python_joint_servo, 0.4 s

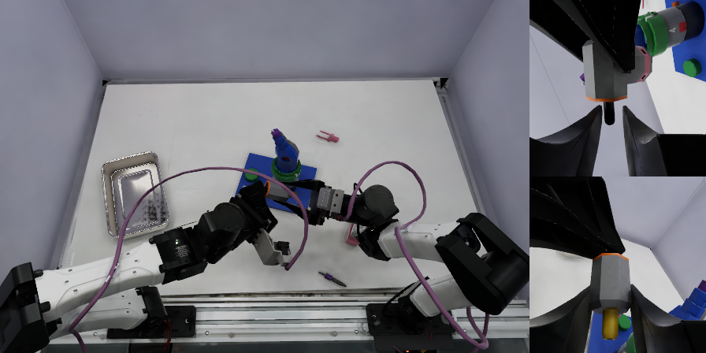R joints 36 82 22 74 -43 -22, 233 -1 216, 17 97 18, 84 -23 49, 38. L joints -64 57 36 -2 -20 90, 232 51 227, 69 -63 -37, -18 34 -92, 22. Camera -155 47 969, 50 -1 -87, -1 -100 1
right.servo_j([0.637, 1.434, 0.383, 1.297, -0.743, -0.376])
right.gripper.move(0.038)
left.servo_j([-1.117, 0.995, 0.634, -0.036, -0.355, 1.579])
left.gripper.move(0.022)

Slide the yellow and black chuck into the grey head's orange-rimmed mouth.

right.servo_j([0.641, 1.427, 0.379, 1.289, -0.727, -0.374])
right.gripper.move(0.000)
left.servo_j([-1.110, 0.988, 0.639, -0.041, -0.362, 1.579])
left.gripper.move(0.024)
